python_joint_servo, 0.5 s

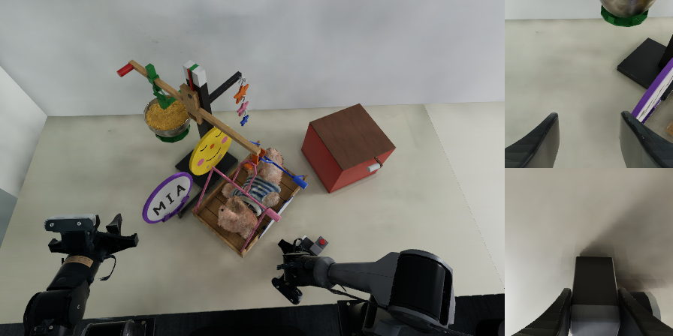R joints 65 93 -31 -31 45 -47, 153 -176 44, 24 -30 -92, 74 67 -3, 30. L joints 0 32 -32 0 36 -1, 226 296 272, 83 1 -56, 0 -100 -1, 40. Camera -3 4 895, 48 -5 -88, -7 -100 2
right.servo_j([1.134, 1.615, -0.548, -0.541, 0.782, -0.817])
right.gripper.move(0.030)
left.servo_j([-0.004, 0.550, -0.554, 0.003, 0.623, -0.009])
left.gripper.move(0.040)

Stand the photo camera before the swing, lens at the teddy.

right.servo_j([1.148, 1.617, -0.553, -0.548, 0.771, -0.792])
right.gripper.move(0.053)
